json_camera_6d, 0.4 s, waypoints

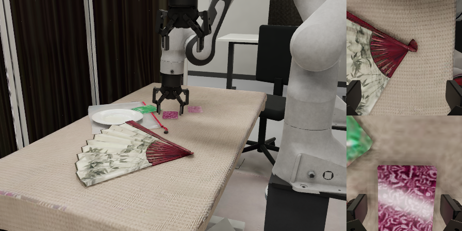R -13 -13 1371, -5 95 31, 100 5 2, 74. L 25 -176 933, 0 95 31, 93 12 -36, 85. Camera 422, 0 -95 -31
{"right": {"position": [-0.013, -0.013, 1.371], "rotation": [-0.003, -0.309, 0.951, 0.999, 0.048, 0.019], "gripper": 0.074}, "left": {"position": [0.025, -0.176, 0.933], "rotation": [0.380, -0.286, 0.880, 0.925, 0.122, -0.360], "gripper": 0.085}}

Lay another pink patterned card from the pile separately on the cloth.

{"right": {"position": [-0.012, -0.015, 1.371], "rotation": [-0.005, -0.308, 0.951, 0.999, 0.047, 0.020], "gripper": 0.072}, "left": {"position": [0.025, -0.176, 0.933], "rotation": [0.380, -0.286, 0.880, 0.925, 0.122, -0.360], "gripper": 0.085}}
